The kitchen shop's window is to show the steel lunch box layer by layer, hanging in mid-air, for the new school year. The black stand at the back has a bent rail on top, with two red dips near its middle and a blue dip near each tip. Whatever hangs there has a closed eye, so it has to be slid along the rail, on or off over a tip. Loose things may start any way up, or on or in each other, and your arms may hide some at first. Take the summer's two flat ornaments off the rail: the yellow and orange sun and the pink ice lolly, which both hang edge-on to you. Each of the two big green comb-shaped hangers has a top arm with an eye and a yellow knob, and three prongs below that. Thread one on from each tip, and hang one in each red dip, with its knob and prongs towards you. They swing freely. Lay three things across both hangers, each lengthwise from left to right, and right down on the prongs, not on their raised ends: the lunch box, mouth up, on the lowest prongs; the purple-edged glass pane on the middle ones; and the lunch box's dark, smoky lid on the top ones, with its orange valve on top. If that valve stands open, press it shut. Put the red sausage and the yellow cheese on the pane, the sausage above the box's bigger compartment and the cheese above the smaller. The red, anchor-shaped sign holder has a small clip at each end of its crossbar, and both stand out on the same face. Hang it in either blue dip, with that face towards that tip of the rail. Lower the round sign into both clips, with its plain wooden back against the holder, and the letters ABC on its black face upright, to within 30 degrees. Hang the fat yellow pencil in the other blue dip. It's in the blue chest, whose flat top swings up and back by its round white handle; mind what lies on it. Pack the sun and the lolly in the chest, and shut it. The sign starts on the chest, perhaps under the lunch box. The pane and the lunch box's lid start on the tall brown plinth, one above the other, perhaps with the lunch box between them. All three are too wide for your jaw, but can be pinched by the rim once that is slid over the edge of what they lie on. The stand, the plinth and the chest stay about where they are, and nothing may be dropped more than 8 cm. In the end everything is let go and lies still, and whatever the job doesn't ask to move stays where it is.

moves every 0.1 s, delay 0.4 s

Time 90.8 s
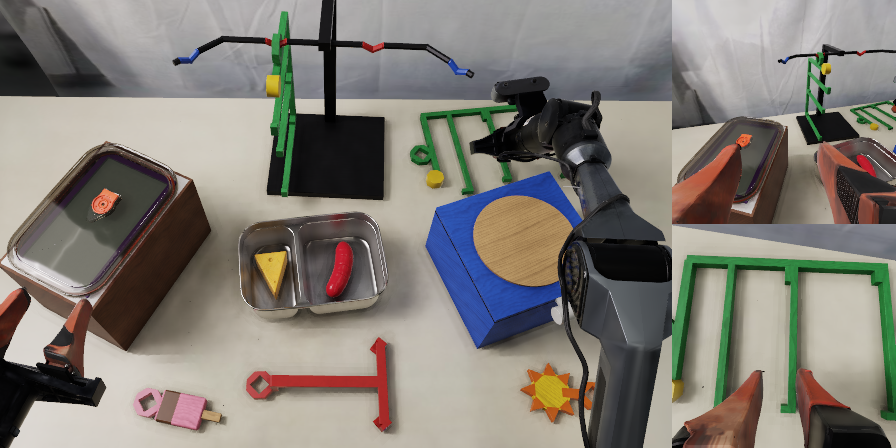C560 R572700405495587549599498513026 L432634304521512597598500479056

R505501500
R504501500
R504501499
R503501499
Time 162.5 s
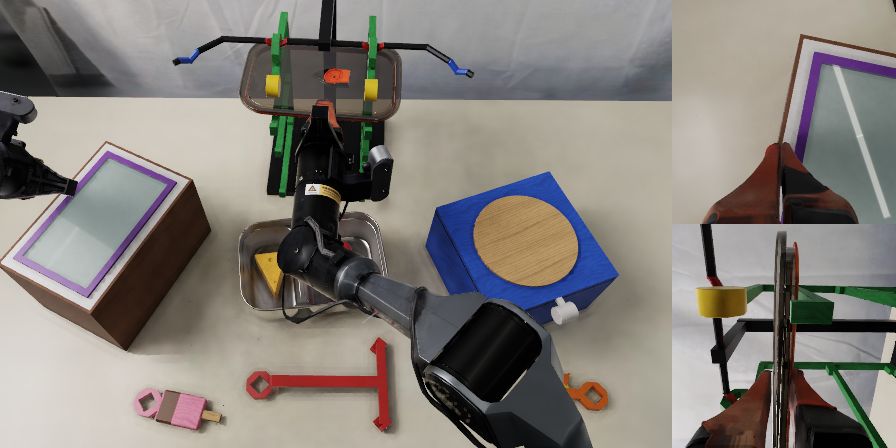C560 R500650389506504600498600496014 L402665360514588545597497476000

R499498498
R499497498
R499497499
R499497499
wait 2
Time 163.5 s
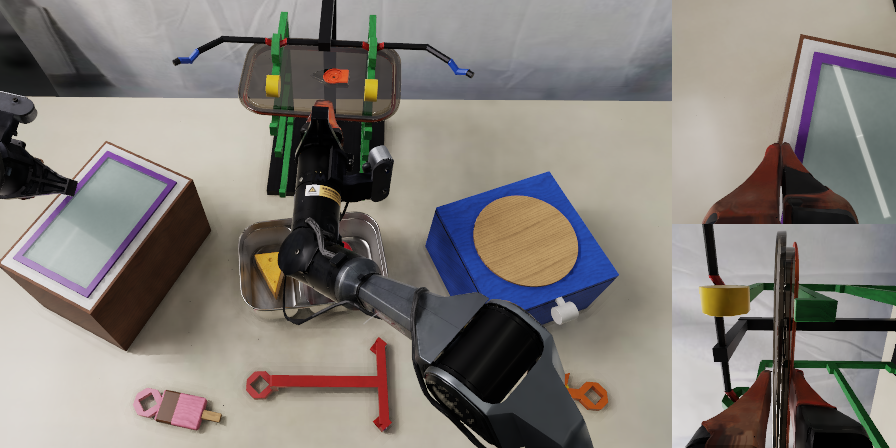C560 R500649388505504600498600496014 L402665360514588545597497476000

R501504500500501499490
R501507500
R501508500
R500510501
R500512501
R500514501
R500515501
R500512501499500498527
R500508500499500499527
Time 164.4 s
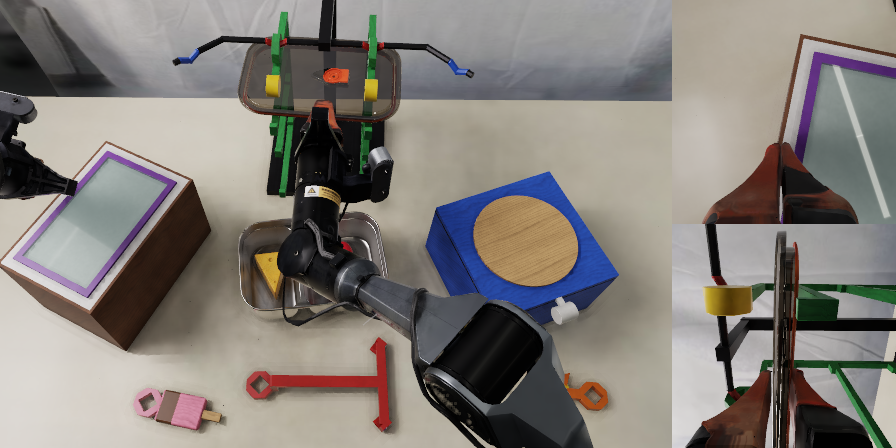C560 R500649388505503600498600497014 L402665360514588545597497476000

R500507500499500499520
R500509501
R500510501
R500510501
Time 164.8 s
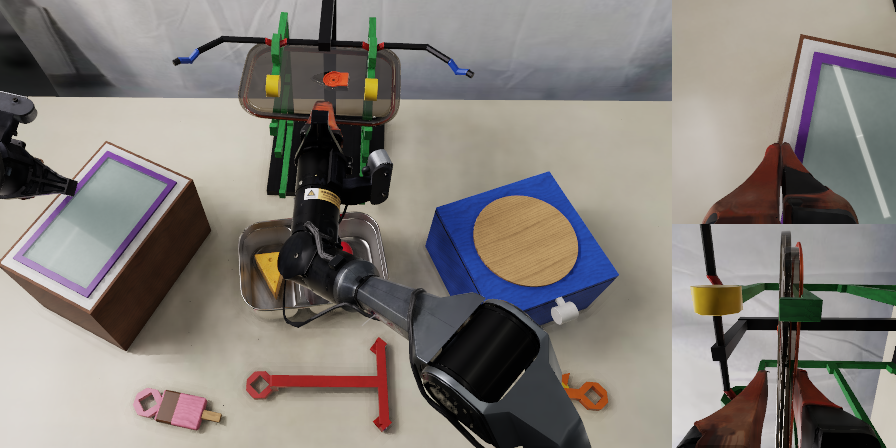C560 R500650388505502600498600498028 L402665360514588545597497476000

R500510501
R500510501
R500509501
R500509501
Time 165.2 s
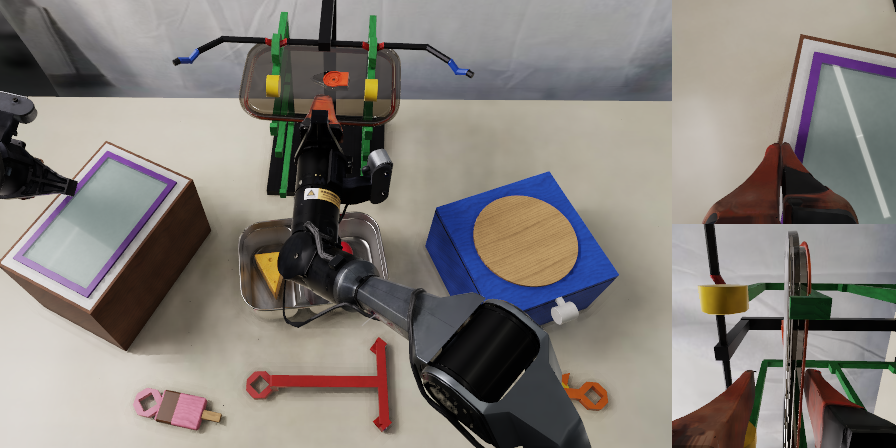C560 R500649388505502600498600498039 L402665360514588545597497476000

R500508500
R500507500
R500505500
R500503500
R500502500
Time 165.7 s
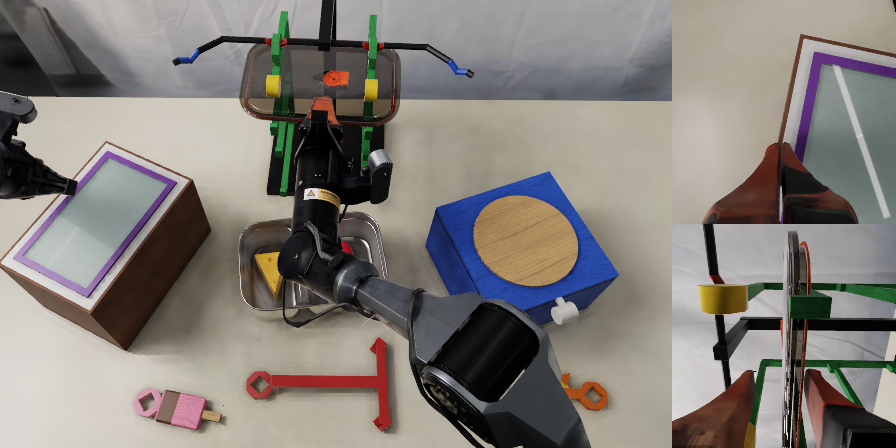C560 R500650388505502600498600498039 L402665360514588545597497476000

hold
hold
hold
hold
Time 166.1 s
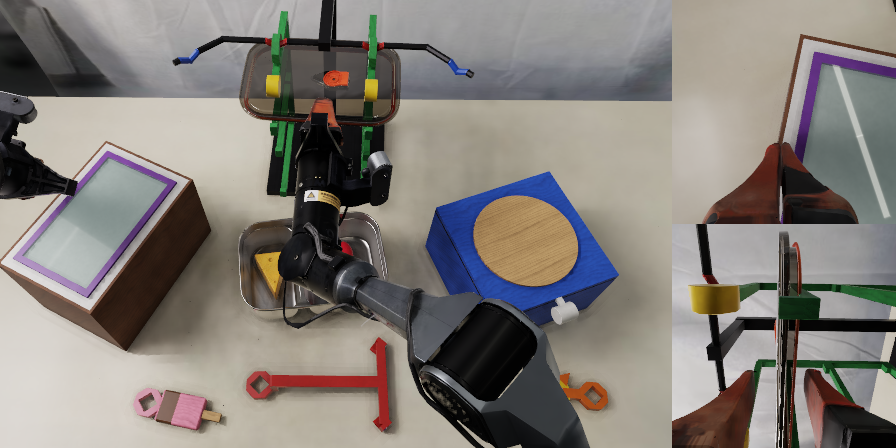C560 R500651388505503600499600497039 L402665360514588545597497476000

hold
R500498492500501501500 L498512500
R501497485 L497523501
R501496477 L499524501
R501490473502501502500 L501521502
R500488469503501503500 L501518502
R500488467503502502500 L501518502
R502489477503502502500 L501516501
R503489488503502502500 L501513501
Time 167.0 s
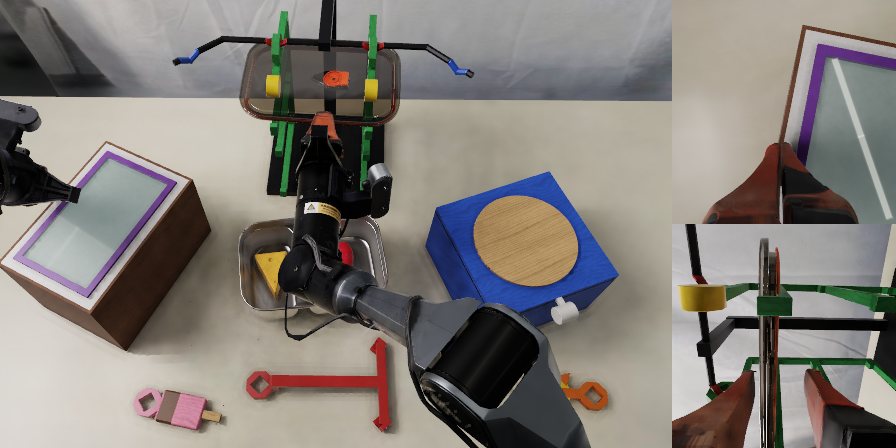C560 R500655384505506600500600494039 L402669360513588545597498476000

R503490497503501501500 L505509498
R502492500 L509506494499500501500
R502492500 L513506493
R502492500 L517504492
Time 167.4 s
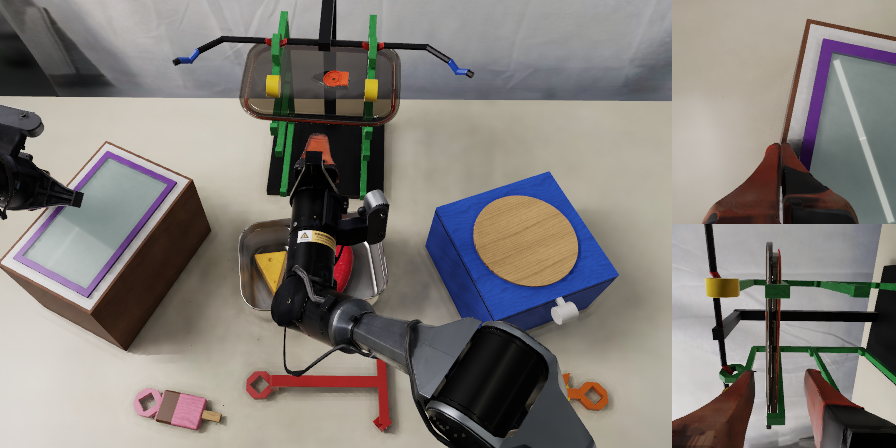C560 R498654374505505600499600495039 L402671360513588546597498476000

R502492500 L517505492
R502492500 L518506490
R502492500 L519507490
R502492500 L518508490
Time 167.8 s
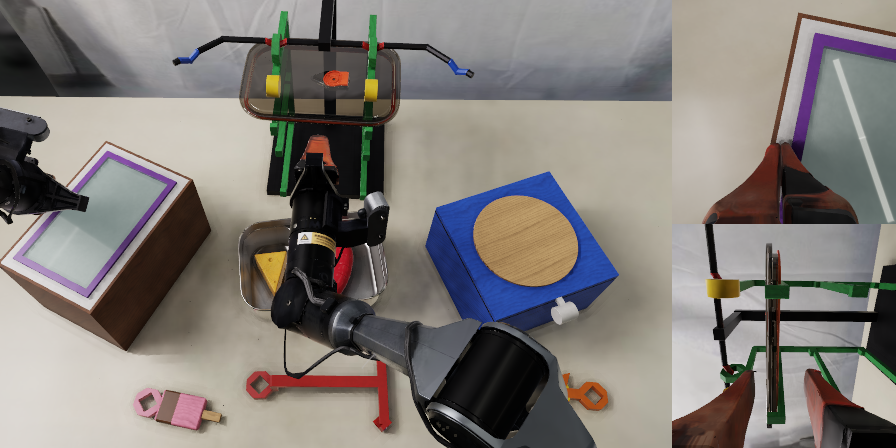C560 R499654374505505600499600495039 L404671359512588546597499476000

R501493500 L514508492
R501494500 L511508493
R500495500 L510508493
R500496500 L510508493
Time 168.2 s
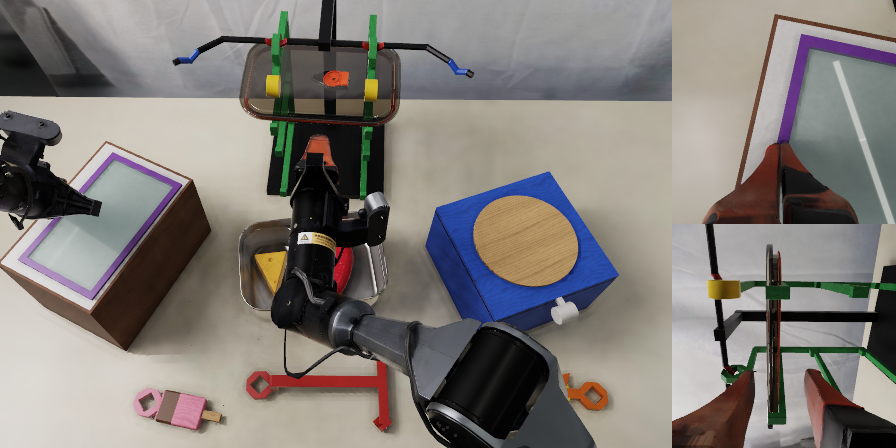C560 R499654374506505600498600495039 L409671357512587547597499476000

R500497500 L509508493
R500497500 L507508494
R500498500 L504508496
L503509497498501499500
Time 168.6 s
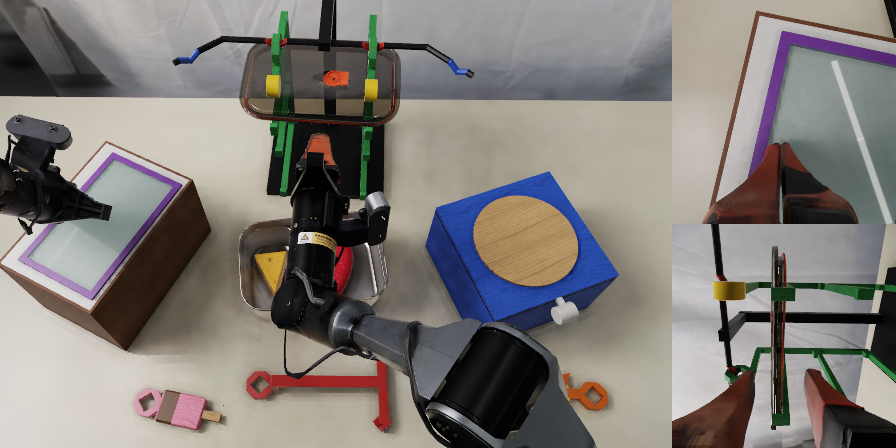C560 R499653374506503600499600497039 L412671355512587547597499476000

L502509498
L501509498
L501509498
L502509497
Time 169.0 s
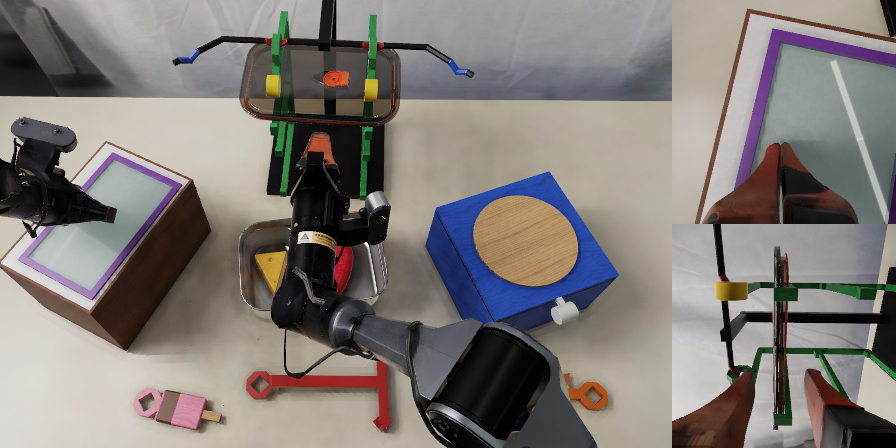C560 R499652374506503600499600497039 L413671355512587547597499476000

L502509497
L502509498
L501509498
L501508497
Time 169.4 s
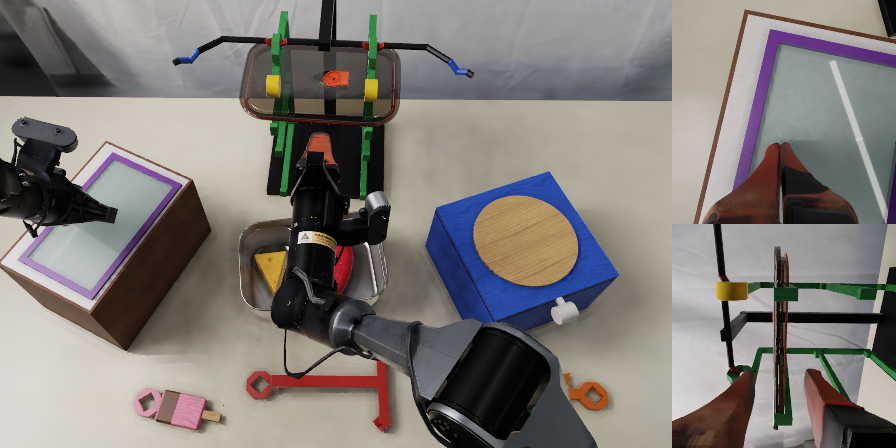C560 R499652374506503600499600497039 L414671355513587547597499476000

L500508497
R509496493498496494515 L500498498
R518493486497492489515 L500489498
R524492481496489484522 L490490503498504500500
R525495480496488482516 L478492511499507500500
R524497479496487481523 L469495516500509501500
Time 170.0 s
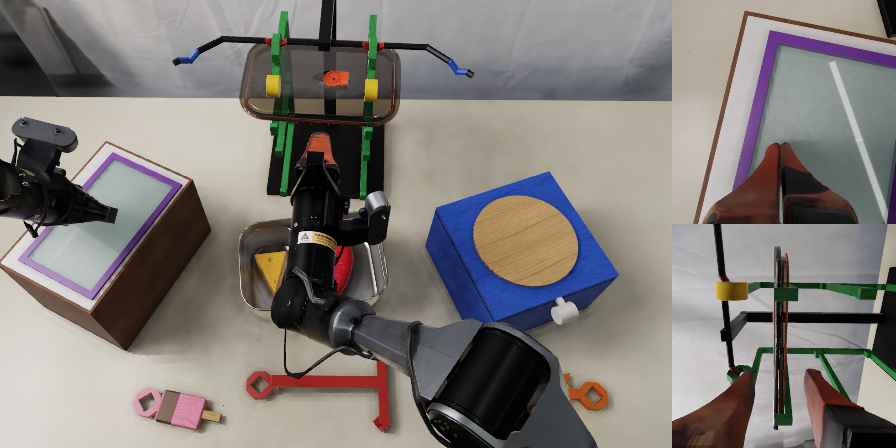C560 R499651374505503600499600497046 L414671355513587548597499476000

R523498478496487481516 L468497517500510501500
R522498478497487481514 L479503512500507501500
R522499477498487481508 L489508507500504500500
R522500476498488481500 L497513503
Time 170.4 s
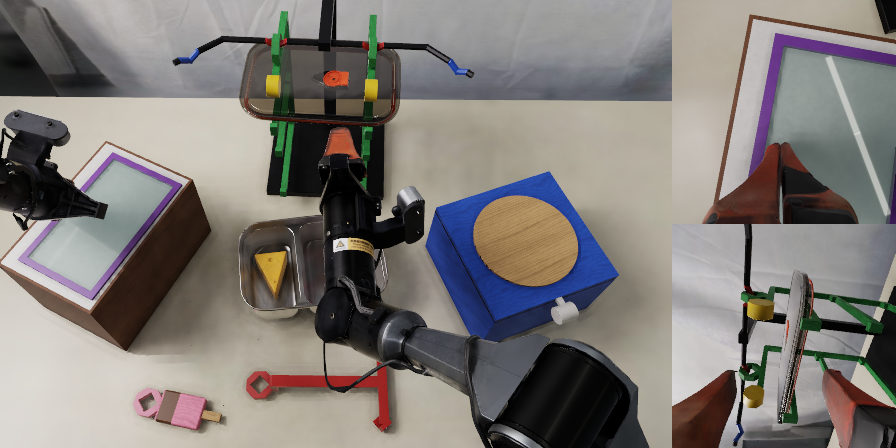C560 R507647368496504600513599496071 L410669356516588545596497471000

R522501475499488480500 L499514503
R522501475499489480500 L498510503
R522502475500489479500 L497508502
R522503474500491479500 L502508499
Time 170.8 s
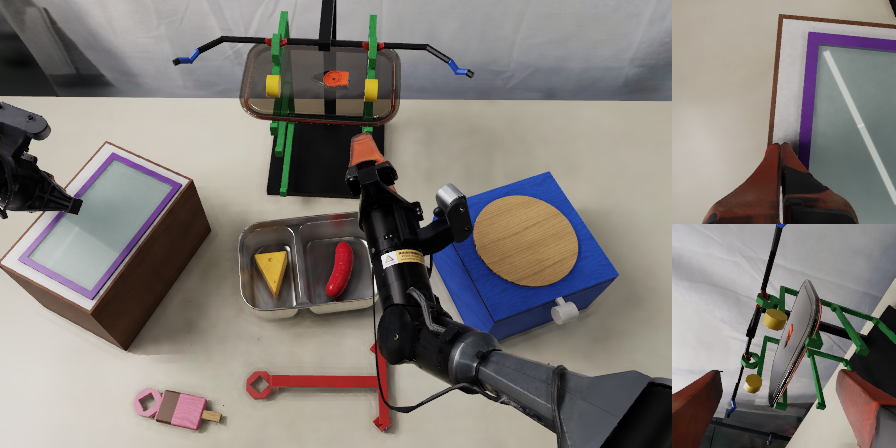C560 R515642360482507598534594499089 L404671359519588542593497464000

R523503474500491478500 L506508496
R523503474500493478500 L510509494
R524504475501494478500 L513509492
R524505475501495478500 L517509490497501500500
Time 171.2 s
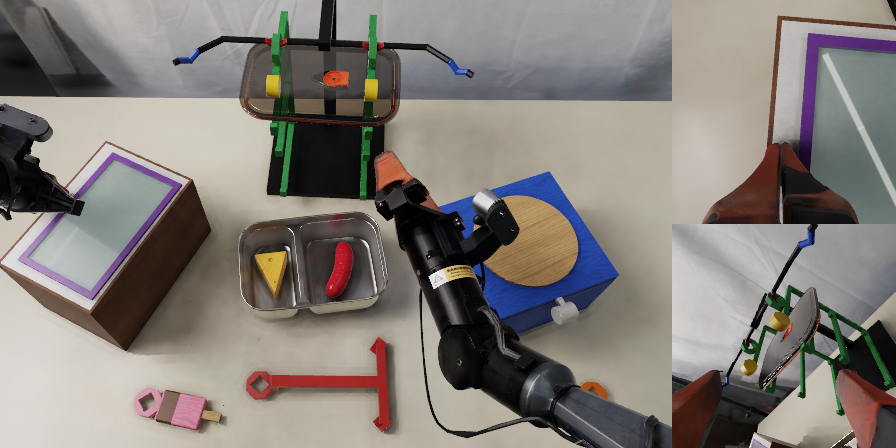C560 R522640353473509596549587506089 L404672360520588544593497464000

R525505475501496478500 L520509488496502499500
R525505474501497477500 L521509487496502499500
R526505474500498477500 L521509486495502499500
R526504473500499477500 L523509485495502499500
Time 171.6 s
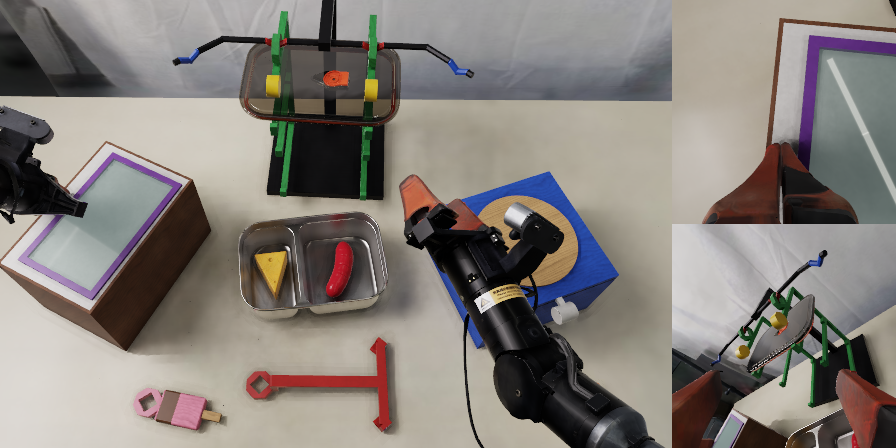C560 R531637343468512594568572514089 L405672360517586548594500466000

R526504472500500478500 L523509485495502499500
R525503470501501478500 L518509487495502499500
R525503469501501478500 L514509489495502499500
R523503468501501478500 L510509491495502499500
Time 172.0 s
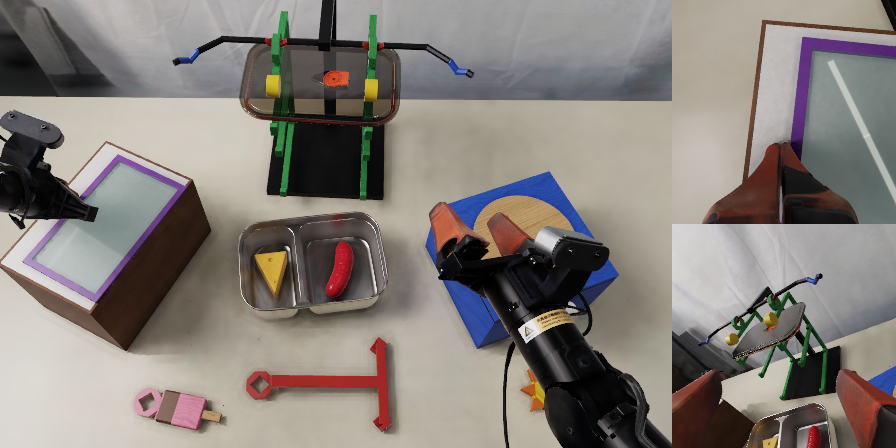C560 R539635335469515594582554519089 L409672358517586548594501466000

R521503468500501479500 L509509491495502499500
R514505479499500485500 L509509491494502499500
R512504482499501487500 L509509491494502499500
R511501482500501488500 L509508492495502499500
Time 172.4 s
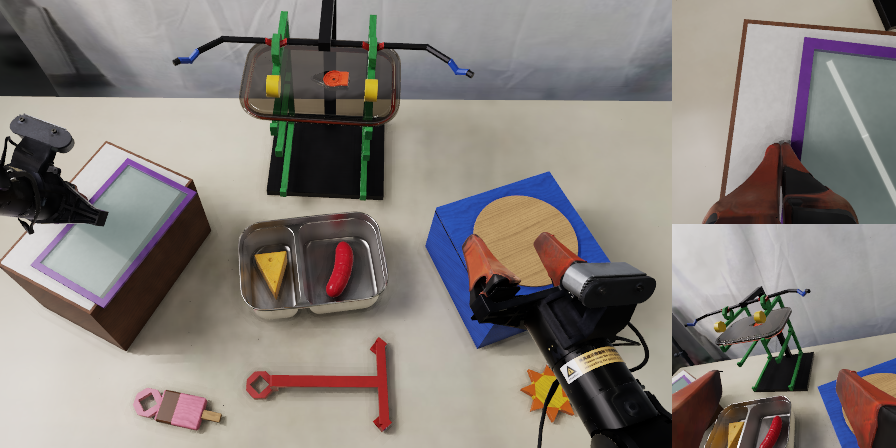C560 R547632324473516595592532521089 L411672357517586549594501466000

R511499481501501489500 L508508492495502499500
R508500487500500492500 L508508492495502499500
R507501490500500492500 L507508492495502498500
R506502491500501493500 L506508493496502498500
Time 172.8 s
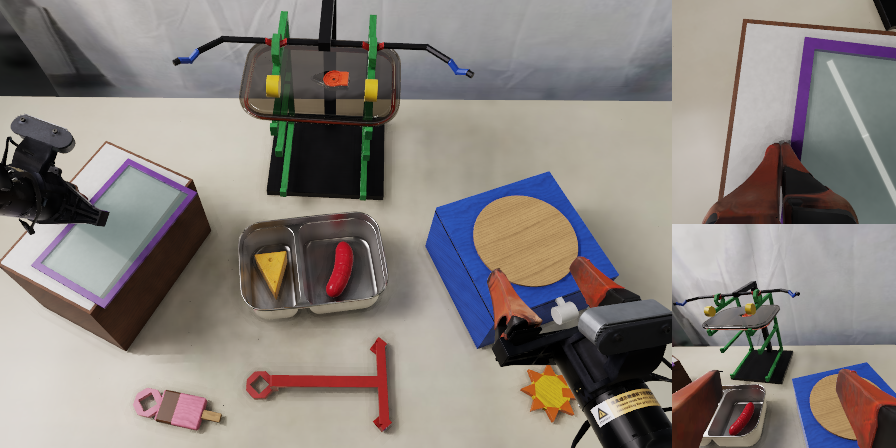C560 R552631317477517596596518520089 L411672357517586548594501466000

R506501492500501493500 L506508493496502498500
R506501493500501494500 L506507493496501498500
R505501493499501495500 L506508493496501498500
R505502493499501495500 L506508493496501498500
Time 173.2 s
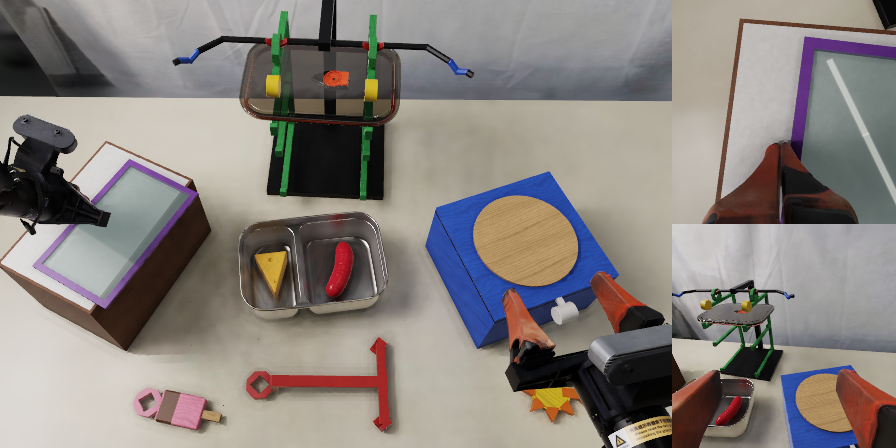C560 R554630312479516596598508520089 L412672357516586548594501466000

R505502493500501495500 L506507493496502498500
R504502495499501496500 L506508493496502499500
R502503498 L506508493496502499500
R501504500 L506508493496501498500
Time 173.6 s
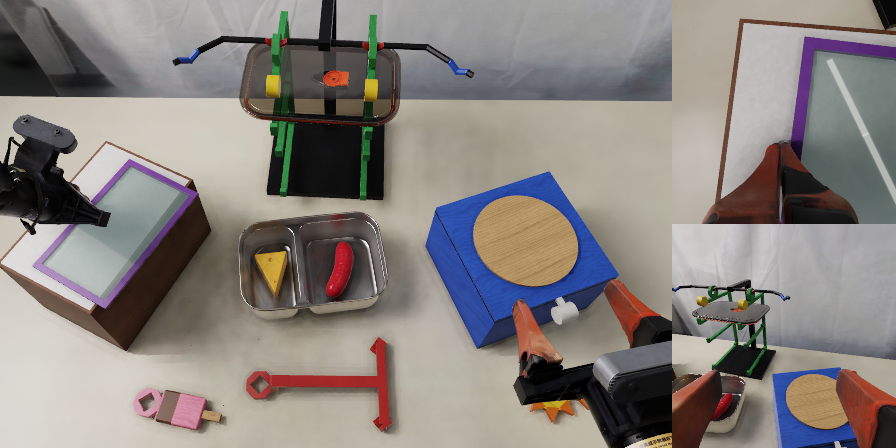C560 R556630310481515597598502519089 L412672357516586548594501466000

R500503500 L506507493496501498500
R499503500 L506507493496502498500
R499503500 L505508493496502498500
R499503500 L505508493496501499500
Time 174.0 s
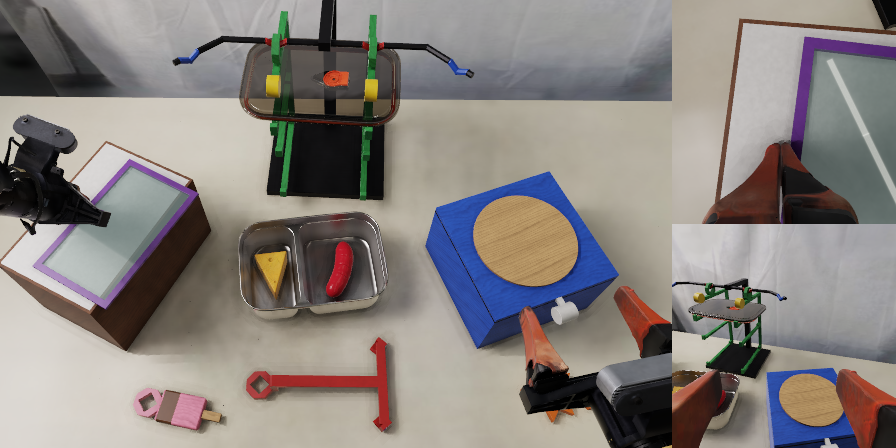C560 R558629308483515597598497518089 L412672357516586548594501466000

R499502501 L505508493496501498500
L506507493496501498500
L505508493496502499500
L505508493496501498500
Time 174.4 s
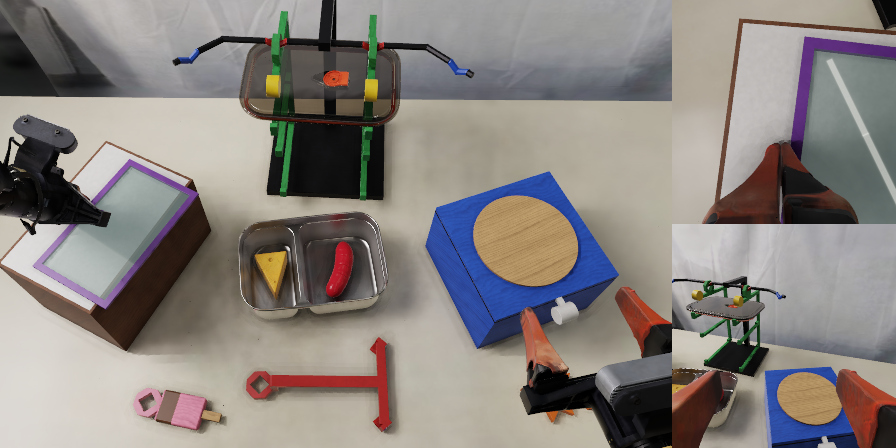C560 R558630308483516597598497518089 L412672357516586548594501466000

L509506492496501499500
L513505491497501499500
L512505491497501499500
L508505493497501499500
L504505495
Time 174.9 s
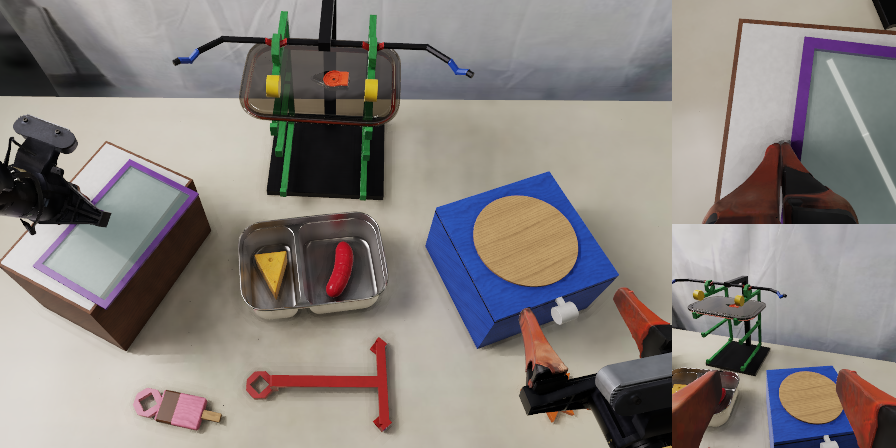C560 R558630308483516597598497518089 L412672357517586548594501466000

L503505495
L498496497
L493487499
L492475500
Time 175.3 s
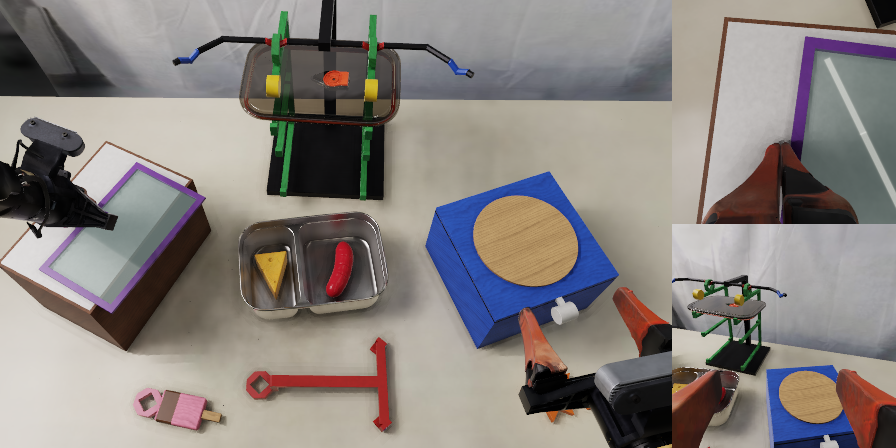C560 R558630308483516597598497518089 L415672355517586547594500465000

L489465504
L503468505503497501514
L516476506504496501514
L524482505505496502510
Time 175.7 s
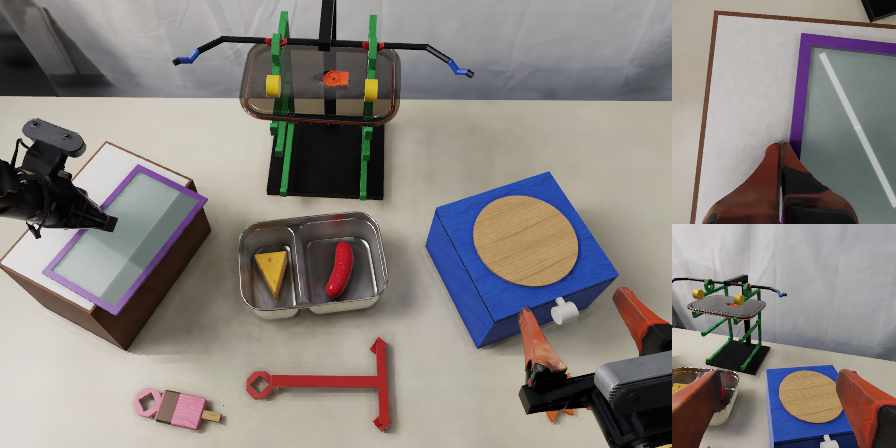C560 R558630308483516597598497518089 L416671354519588543593497463000

L531482505506497502518
L533482504506496502518
L534483505507496501509
L535484506507496501516
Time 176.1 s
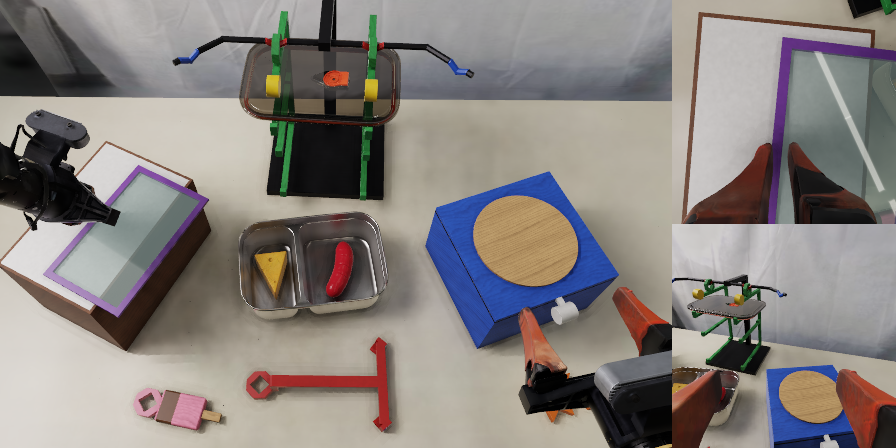C560 R558630308483516597598497518089 L420667352521590537593494463012

L536485506508496501516
L537485507508496500508
L537486507508495500500
L538488508508495499500
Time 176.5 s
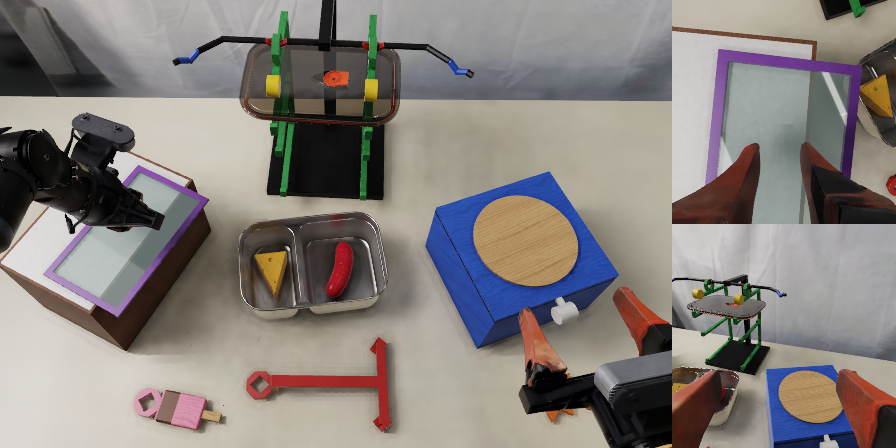C560 R558630308483516597598497518090 L434666349519592535593494464033

L538489509508495499500
L538492511508495499500
L539496512508495498500
L539498513508495498500
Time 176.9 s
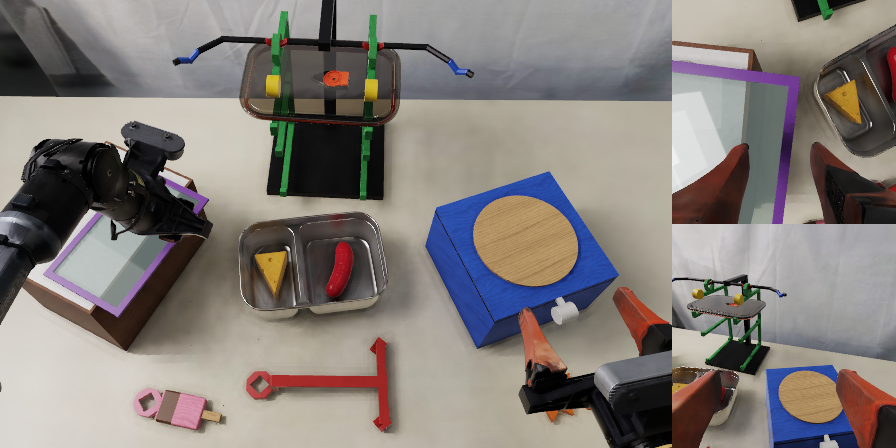C560 R558630308483516597598497518090 L448667347517593534594496466045

L539501514507495498500
L539504515507495497500
L539505515506495497500
L539507514506495497500
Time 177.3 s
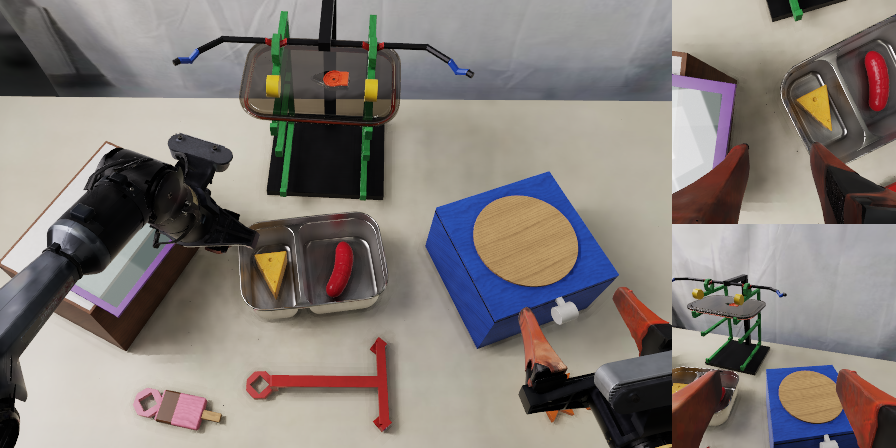C560 R558630308483516597598497518090 L461669344514593534595497469045

L539509514506496497500
L538509514507496496500
L539510515507496496500
L540510515506496495500
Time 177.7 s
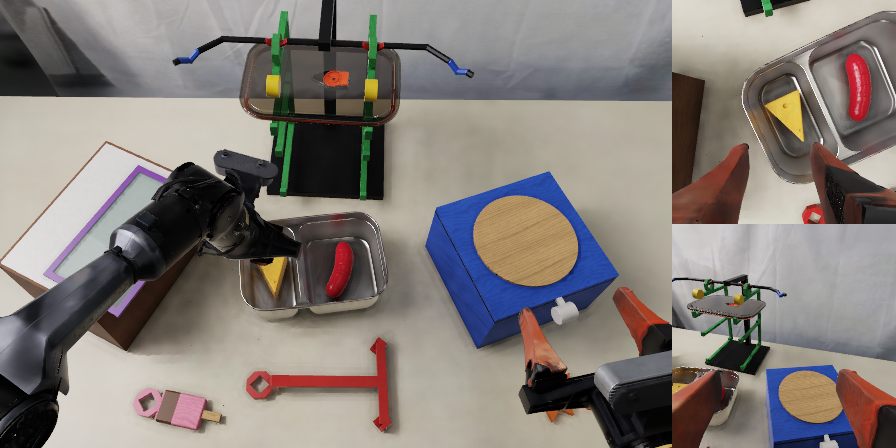C560 R558630308483516597598497518090 L473676343510594533596499473045

L538509515506497495500
L529502515506498495500
L526499515507498495500
L524496515507498494500
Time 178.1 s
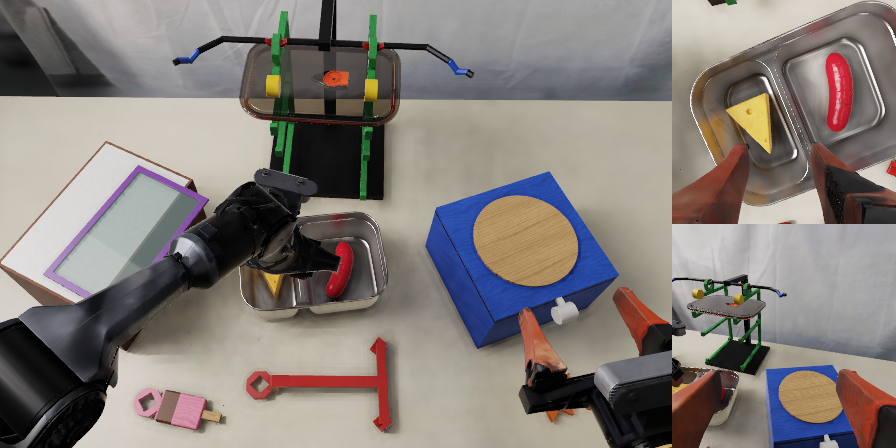C560 R558630308483516597598497518090 L484684341507594533597501476045

L524496515507499494500
L522495515507499494500
L520494515507499494500
L518492516506499494500
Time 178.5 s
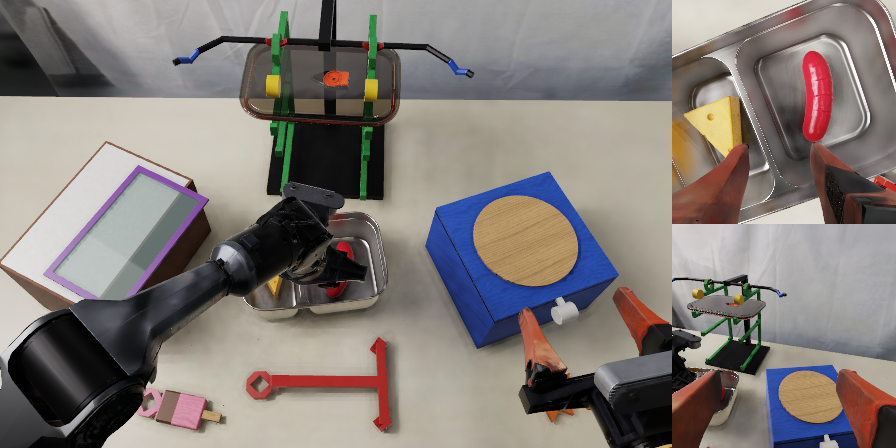C560 R558630308483516597598497518090 L492690340506595532598501479045

L517491516506500494500
L516491516506500494500
L516491514506500495500
L516491514506499494500
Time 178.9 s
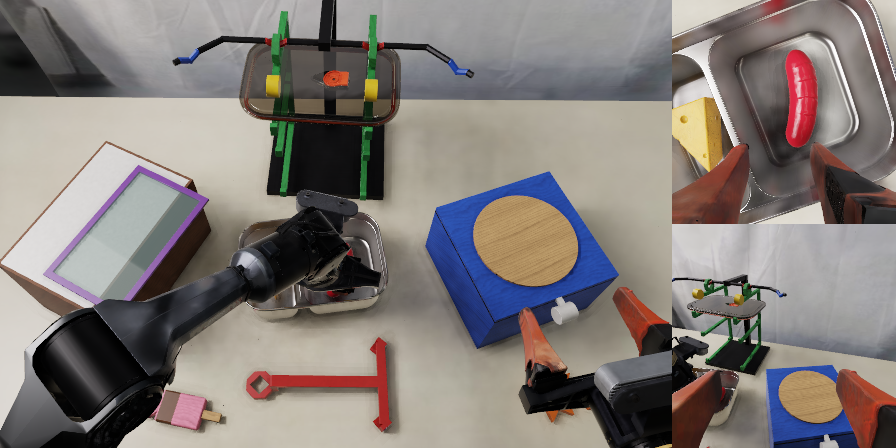C560 R558630308483516597598497518090 L496693340506594533598501480045

L514489515506500494500
L511488516506500495500
L509487517506500495500
L508487516506500495500
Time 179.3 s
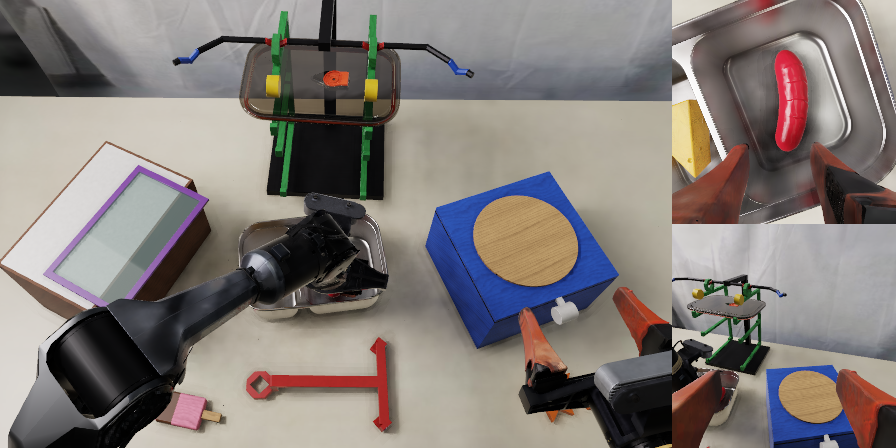C560 R558630308483516597598497518090 L499694340506594533598501480045

L508487515506500495500
L508487515506500495500
L506489514505500495500
L504492510504499496500
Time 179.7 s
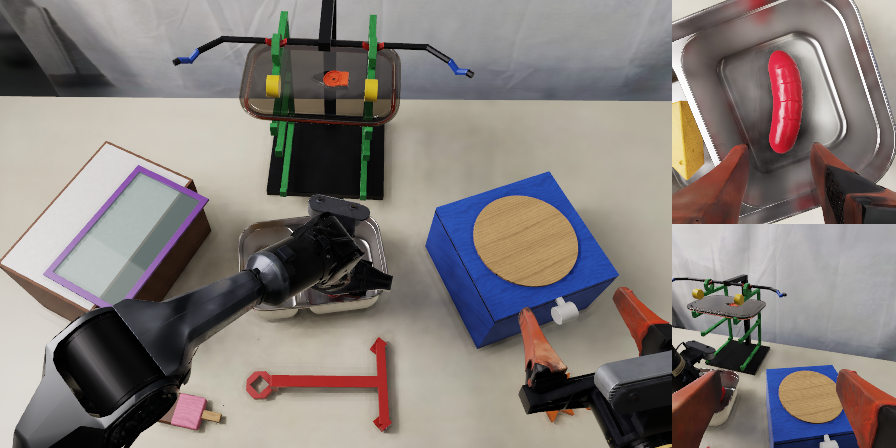C560 R558630308483516597598497518090 L500695340506594533598501480045

L502495505
L499496503
L499497502
L499498501
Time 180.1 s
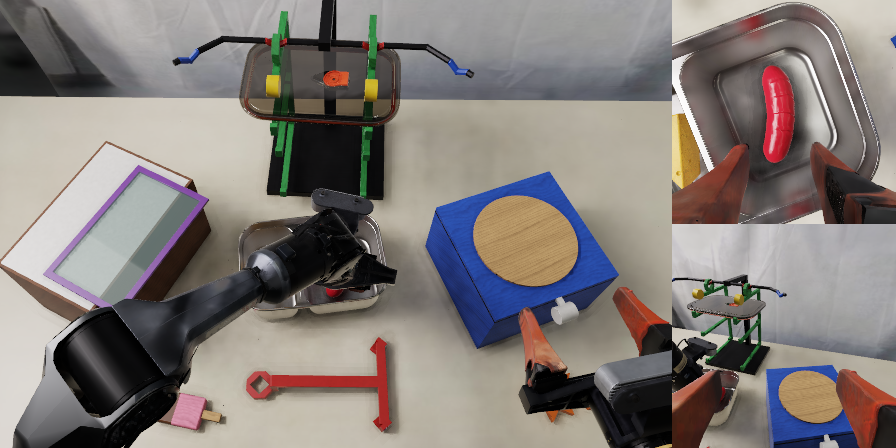C560 R558630308483516597598497518090 L503693342510593537598498479045

L499498501
L500498500
hold
hold
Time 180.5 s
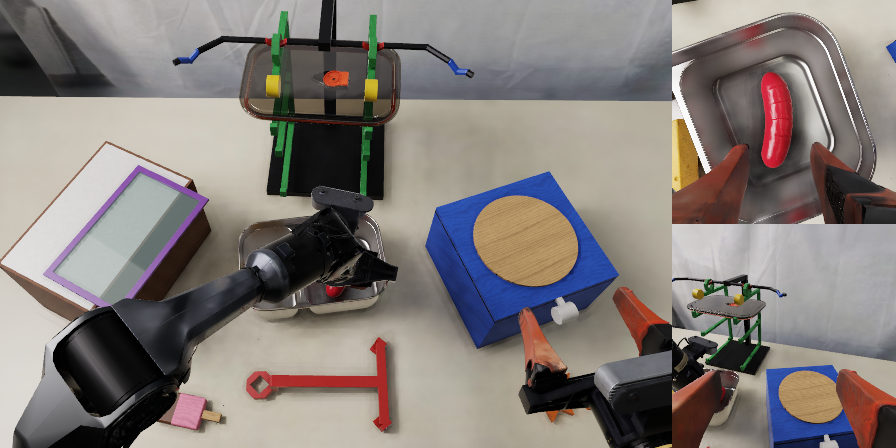C560 R558630308483516597598497518090 L502693343510592538598497480045

hold
hold
hold
L500511505500501501500
L500521510
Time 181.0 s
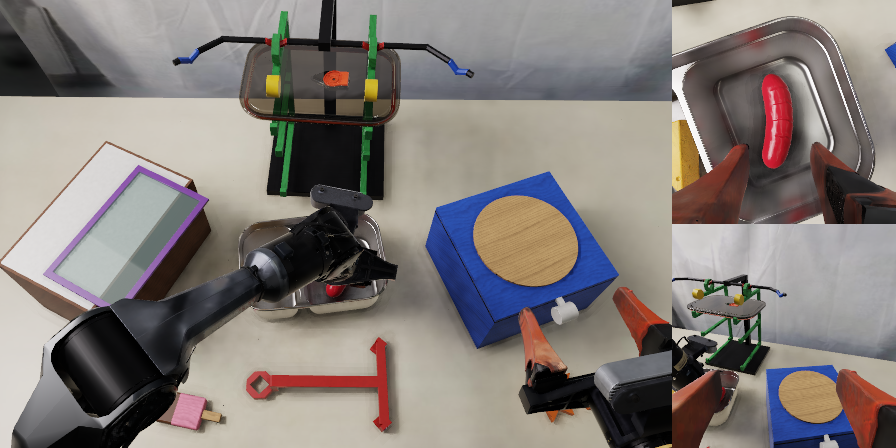C560 R558630308483516597598497518090 L502692343511592538598497480045

L500521510
L500525509
L501525508
L502524508
L501521507
L501518506
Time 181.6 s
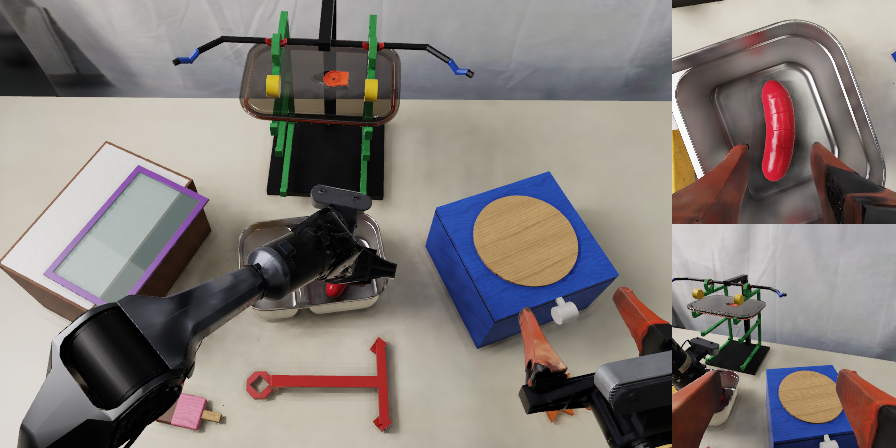C560 R558630308483516597598497518090 L503696345511592539598497480045

L500516505
L500515504
L500515504
L500513503
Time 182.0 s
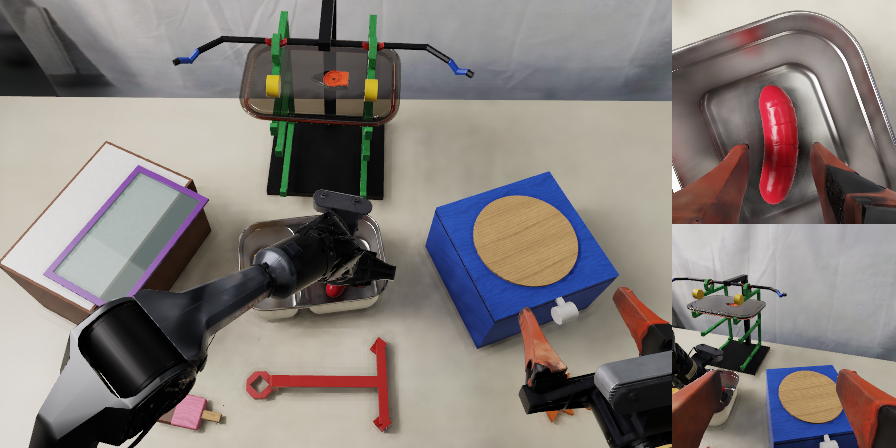C560 R558630308483516597598497518090 L503702348511592538598497480045

L500510502
L499508501
L501506499499501501476
L502506498499501501476
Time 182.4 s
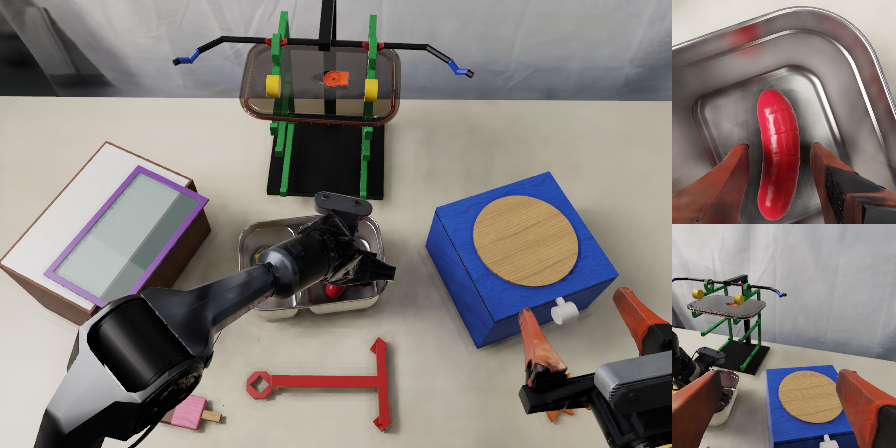C560 R558630308483516597598497518090 L503704348511592539598497480045

L501505498499501501488
L501504498499501501494
L501504497499501501494
L501505497499501501494
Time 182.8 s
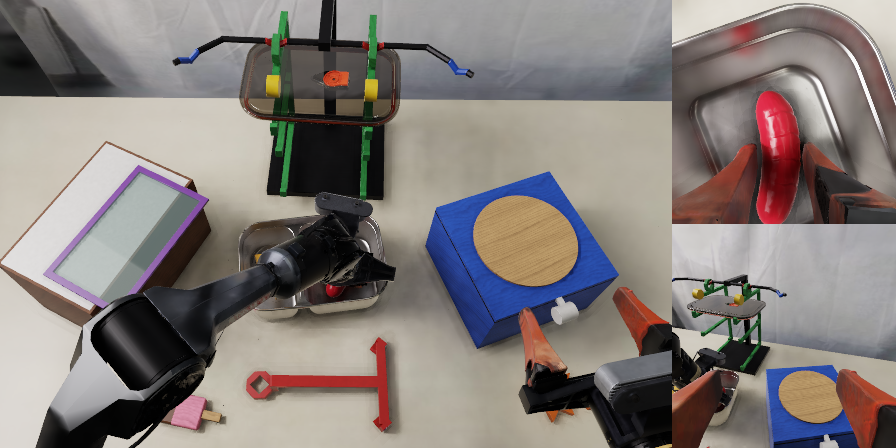C560 R558630308483516597598497518090 L503705349511592538598497479031

L501505497499501501504
L500504498
L500504499
L500504499
L499504498
L498504498
L498503498
L499503498
